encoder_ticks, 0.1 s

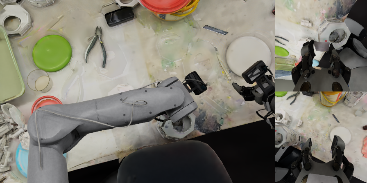R joints -41 14 15 -124 -14 -4 6, 369 -336 207, 66 39 -64, 50 -87 -1, 69. L joints 10 -89 -3 -89 20 22 -88, 309 -91 183, 3 -5 -100, -90 -43 -1, 46. Camera 190 33 1286, 17 -3 -99, -15 -99 0
1580,2212,2216,637,1890,2008,2118,69,2161,1034,2012,1037,2275,2296,1052,46

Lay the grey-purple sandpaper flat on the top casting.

1580,2212,2216,637,1890,2008,2118,70,2138,1025,2073,1034,2228,2320,1109,36
